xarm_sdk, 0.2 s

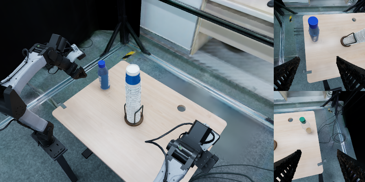R 320 -325 266, 58 -15 -80, -16 -99 6, 94. L 315 366 246, 56 -14 -81, -14 -99 7, 94. Camera -97 -363 1026, 49 41 -77, 65 -76 1
right.set_servo_cartesian([320.2, -324.9, 265.8, 175.5, -36.8, -6.5])
right.set_gripper_position(850)
left.set_servo_cartesian([314.7, 365.8, 246.4, 175.0, -35.1, -4.9])
left.set_gripper_position(850)

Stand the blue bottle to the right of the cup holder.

right.set_servo_cartesian([353.8, -315.9, 263.9, 175.6, -49.5, -16.7])
left.set_servo_cartesian([345.9, 367.7, 244.1, 175.6, -49.1, -14.0])
